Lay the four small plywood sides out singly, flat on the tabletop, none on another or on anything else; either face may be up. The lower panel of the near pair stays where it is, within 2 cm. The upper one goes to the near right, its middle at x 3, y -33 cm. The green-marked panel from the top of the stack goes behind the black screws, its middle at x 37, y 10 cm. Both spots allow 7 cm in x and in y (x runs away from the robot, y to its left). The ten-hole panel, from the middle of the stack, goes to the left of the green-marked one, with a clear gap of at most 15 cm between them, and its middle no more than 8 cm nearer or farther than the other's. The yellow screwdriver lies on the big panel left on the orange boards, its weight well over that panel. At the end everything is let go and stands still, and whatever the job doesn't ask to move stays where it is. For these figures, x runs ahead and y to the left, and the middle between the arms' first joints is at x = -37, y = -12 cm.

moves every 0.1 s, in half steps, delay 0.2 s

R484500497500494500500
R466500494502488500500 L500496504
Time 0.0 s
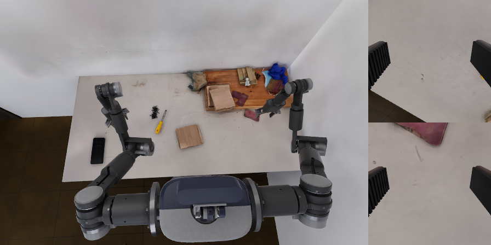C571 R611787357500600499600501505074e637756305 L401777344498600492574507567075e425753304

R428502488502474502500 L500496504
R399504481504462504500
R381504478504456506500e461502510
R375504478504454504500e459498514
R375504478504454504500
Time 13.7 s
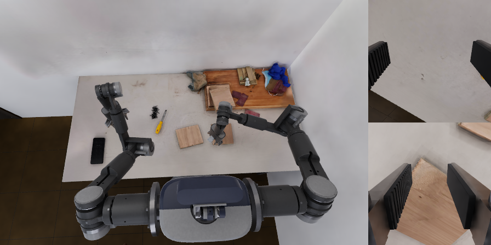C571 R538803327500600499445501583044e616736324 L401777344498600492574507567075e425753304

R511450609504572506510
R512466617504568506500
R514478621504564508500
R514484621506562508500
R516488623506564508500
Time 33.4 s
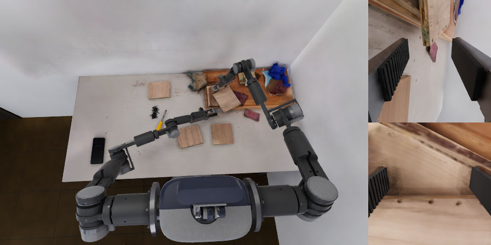C571 R551806417489597520588500547073e602727329 L548800372588535533533406512043e405760299

R519504471
R517504475
R513504485 Le522528467
R504478502 Le526534461
R495454516 L504498496
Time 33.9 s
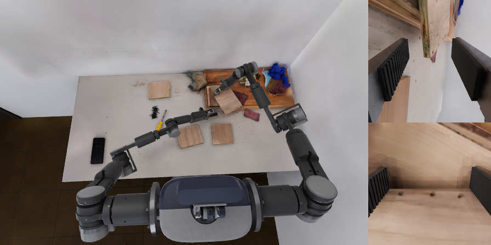C571 R554806411489597521588500547073e608731327 L547800373587535534534406511043e407764295

R491420516
R491396512 Le523522471
R495418512 Le528526465
R498446510
R498474504
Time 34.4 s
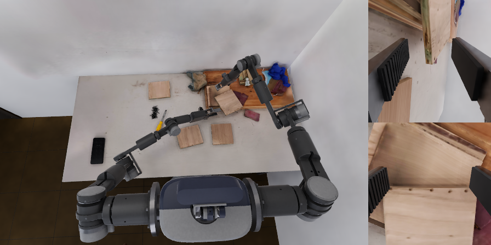C571 R554789413489597520588500547073e607726330 L548800373588535534532406513043e411767291

R500490502
R500498500
Re492506498
Re492506498
hold
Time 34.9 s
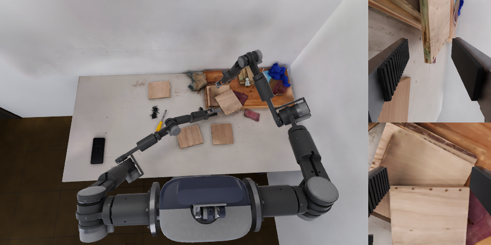C571 R554786413489597521588500547073e607723331 L548800373588535534532406513043e412769289

hold
hold
hold
L512502503
L524504505
L541510512
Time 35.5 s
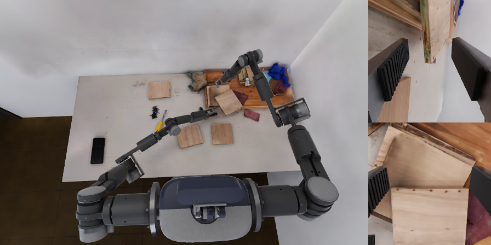C571 R553785413489597521588500547073e606723331 L549800372588534533532406513043e415769289

L553516515
L553514515e564488507
L545510514e558488505
L533504512498500498460
L522502507500500498460
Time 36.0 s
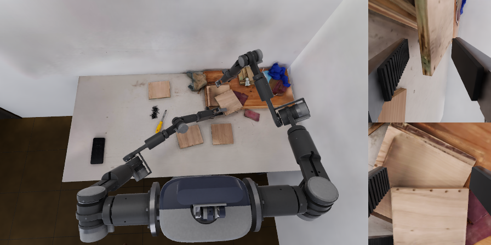C571 R553785413489597521588500547073e606723331 L560805376588535533532406513043e424766291

L508502504500500500468
L502500502498500500484
L498500502498500500486
L498502500498500500486
L500476500502498492486
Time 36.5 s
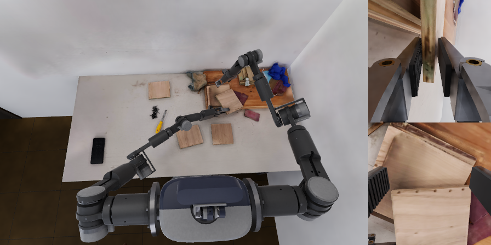C571 R553785413489597521588500547073e606723331 L563803377588533533532406511015e428765293

L500448500505498484490
L498438500505500482488
L496436502507500484490
L498460502504500490490
L500488500502500498490
